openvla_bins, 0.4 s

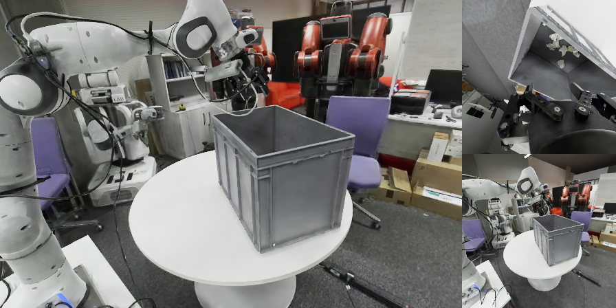R 89 -195 796, 51 66 56, -71 -5 70, 87. Camera 742, -7 -91 -41

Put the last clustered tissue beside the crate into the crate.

129 128 128 129 128 129 255
